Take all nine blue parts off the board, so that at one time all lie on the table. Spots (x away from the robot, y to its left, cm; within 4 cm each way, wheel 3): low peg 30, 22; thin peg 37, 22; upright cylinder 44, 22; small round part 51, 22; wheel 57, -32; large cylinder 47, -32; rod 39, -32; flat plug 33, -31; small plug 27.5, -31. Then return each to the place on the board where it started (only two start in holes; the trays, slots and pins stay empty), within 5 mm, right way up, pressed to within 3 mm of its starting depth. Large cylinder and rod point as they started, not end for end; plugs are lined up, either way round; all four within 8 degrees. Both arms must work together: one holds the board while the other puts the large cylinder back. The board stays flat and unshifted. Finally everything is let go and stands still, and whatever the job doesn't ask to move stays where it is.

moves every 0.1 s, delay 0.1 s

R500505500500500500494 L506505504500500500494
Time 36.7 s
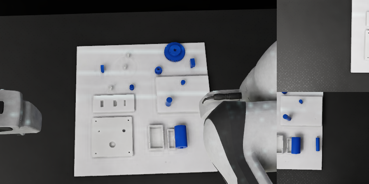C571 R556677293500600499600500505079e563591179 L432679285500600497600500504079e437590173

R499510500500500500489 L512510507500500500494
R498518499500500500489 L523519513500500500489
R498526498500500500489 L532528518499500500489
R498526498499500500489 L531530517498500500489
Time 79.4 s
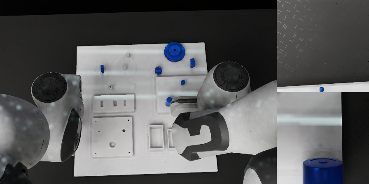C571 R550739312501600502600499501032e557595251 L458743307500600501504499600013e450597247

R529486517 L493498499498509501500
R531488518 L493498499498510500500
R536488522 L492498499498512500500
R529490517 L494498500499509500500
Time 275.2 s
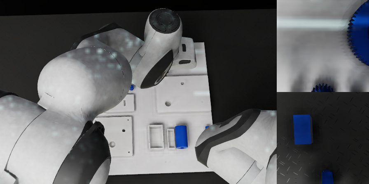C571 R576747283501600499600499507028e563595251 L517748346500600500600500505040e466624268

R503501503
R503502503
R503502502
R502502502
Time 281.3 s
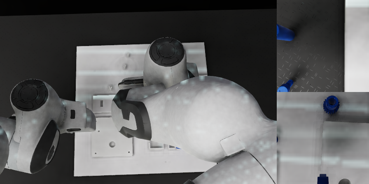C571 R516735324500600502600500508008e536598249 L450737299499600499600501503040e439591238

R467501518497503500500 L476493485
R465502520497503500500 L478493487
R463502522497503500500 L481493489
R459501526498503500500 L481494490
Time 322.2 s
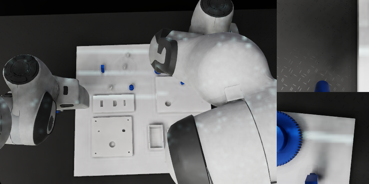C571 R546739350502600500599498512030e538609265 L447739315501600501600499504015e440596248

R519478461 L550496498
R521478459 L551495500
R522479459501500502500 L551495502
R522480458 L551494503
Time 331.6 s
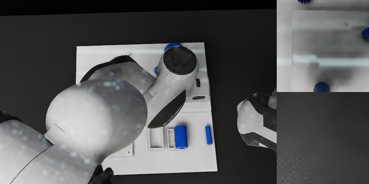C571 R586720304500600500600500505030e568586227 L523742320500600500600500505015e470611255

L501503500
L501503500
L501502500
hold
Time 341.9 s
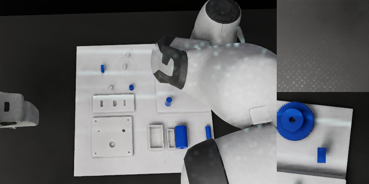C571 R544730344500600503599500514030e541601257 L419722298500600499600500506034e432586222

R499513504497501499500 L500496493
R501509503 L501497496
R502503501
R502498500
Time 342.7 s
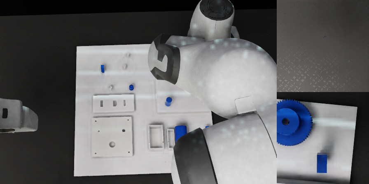C571 R544734346501600500599499512030e539604260 L419720296501600501600499505034e431585217

R498495496 L500503502
R499495497 L500503502
R500496496 L500503502
R501497496 L500503502
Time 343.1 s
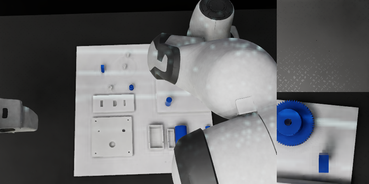C571 R543734346501600500599499513030e539604260 L419720296501600501600499505034e431585217

R501499496 L500503502
R501500496 L500502502
R501501497 L500502503
L500501503
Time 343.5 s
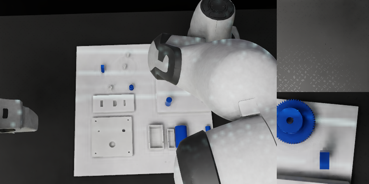C571 R543733345500600500599500512030e540603259 L419720296500600501600500505034e431585218

L500500503
hold
hold
hold
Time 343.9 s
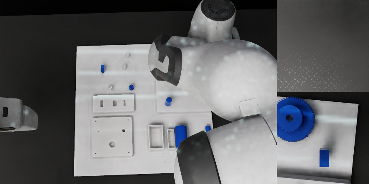C571 R543733344500600499599500512030e540603259 L419721296500600500600500505034e431585219

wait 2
R500505506
R500511511
R500518514
R501524517
R502528519
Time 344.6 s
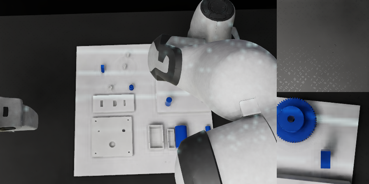C571 R543734345500600500599500513030e540604260 L419721297500600500600500505034e431585219

R502526517
R501526516
R500524514
R499522513
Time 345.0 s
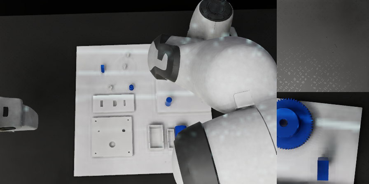C571 R543738347500600500599500514030e540606263 L419721297500600500600500505034e431585219

R499521512
R500520511
R500518510
R500517510
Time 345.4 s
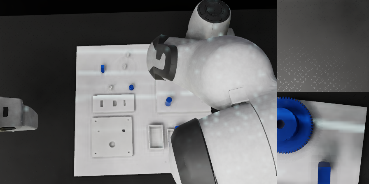C571 R543740347501600500599500514030e539608265 L419721297500600500600500505034e431585219

R500515510
R500513510
R500513510
R500514509
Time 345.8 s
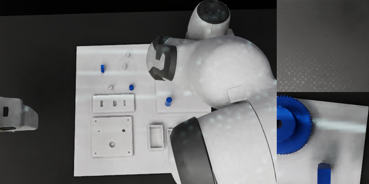C571 R543741347500600500599500514030e539609266 L419721297500600500600500505034e431585219

R501514508
R501513506
R500509504
R500506504
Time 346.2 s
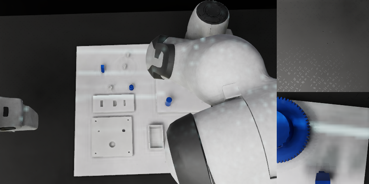C571 R543744349501600500599499513030e538611267 L419721297500600500600500505034e431585219

R500504503
R500503503
R500503503
R500503503
R500502502
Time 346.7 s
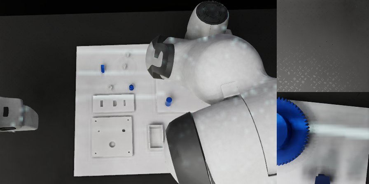C571 R543745349500600500599500513030e538612268 L419721296500600500600500505034e431585219

R500502501
hold
hold
hold
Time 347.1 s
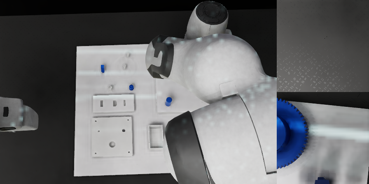C571 R543746350501600500599499513030e538613268 L419721296500600500600500505034e431585219

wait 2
R500499500500501500494
R500499500500501500494
R500499500500501500489
R500499500500500500489
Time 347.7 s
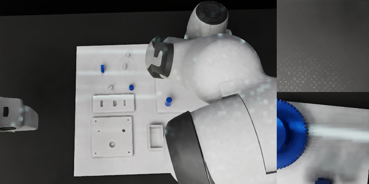C571 R543746350500600500599500513020e538613269 L419721296500600500600500505034e431585219

R500499500500500500490
R500499500500500500494
R500499499500500500495
R500499499500500500495
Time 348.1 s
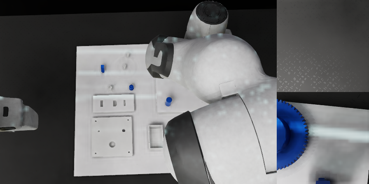C571 R543746350500600500599500513011e538613269 L419721297500600500600500505034e431585219

R500499499500500500504
hold
hold
hold
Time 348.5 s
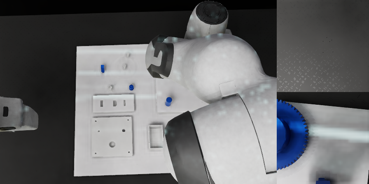C571 R543746350500600500599500513011e538613268 L419720297500600500600500505034e431585218

R500494499
R500488499
R499478501
R499469502
R499473502
R498481500
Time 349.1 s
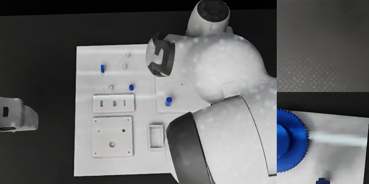C571 R543743351500600502599500512011e538612268 L419721296500600500600500505034e431585218

R498493497
R499503495
R499508494
R499511494
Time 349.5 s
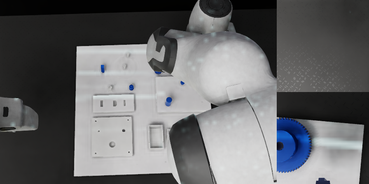C571 R543740352499600502599501512011e539610266 L419721296500600500600500505034e431585218

R499511495
R499511496
R499510497
R499509498
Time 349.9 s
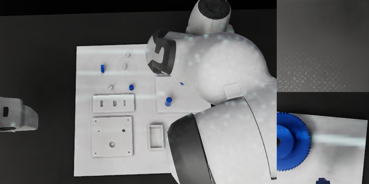C571 R543742351499600501599501512011e538611267 L419721296500600500600500505034e431585218

R500509499
R500508500
R500508501
R500507501
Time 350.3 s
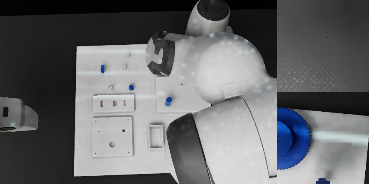C571 R543743351500600500599500513011e538611268 L419721296500600500600500505034e431585218

R500507502
R500506502
R500506502
R499506502
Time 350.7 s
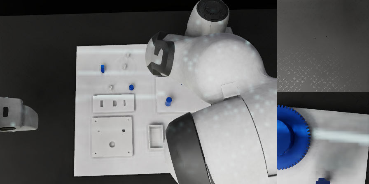C571 R543744350500600500599500513011e538612268 L419721296500600500600500505034e431585218

R499506502
R500505502
R500504502
R501502502
hold
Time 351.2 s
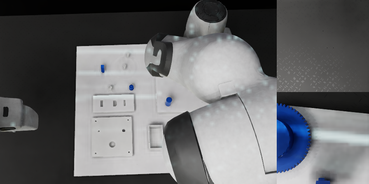C571 R542745351500600500599500513011e537613269 L419721296500600500600500505034e431585218

hold
hold
hold
hold
